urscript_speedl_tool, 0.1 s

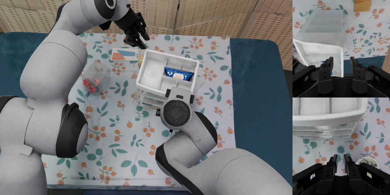R 113 950 364, 9 94 33, 96 0 -27, 15. L 1 840 626, 53 84 -15, 28 0 96, 35. Camera 1142, 1 91 42, 100 -1 0

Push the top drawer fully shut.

speedl(in_tool([-0.002, 0.003, 0.003, 0.00, 0.00, 0.00]), a=5) # right
rq_move(209) # right
speedl(in_tool([0.000, 0.000, -0.031, 0.00, 0.00, 0.00]), a=5) # left
rq_move(151) # left
